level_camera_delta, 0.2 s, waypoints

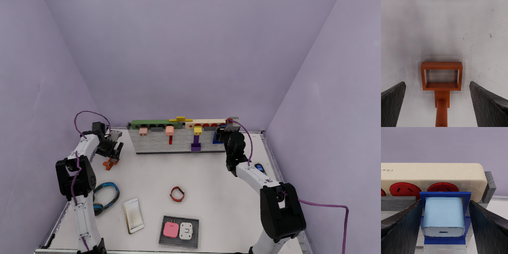R 194 624 593, -5 0 100, 100 -1 5, 56. L -448 840 548, 8 94 33, 96 2 -29, 80. Camera 880, 2 72 69, 100 -3 0

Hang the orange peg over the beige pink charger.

R500500500500500500459 L502515494497500499500
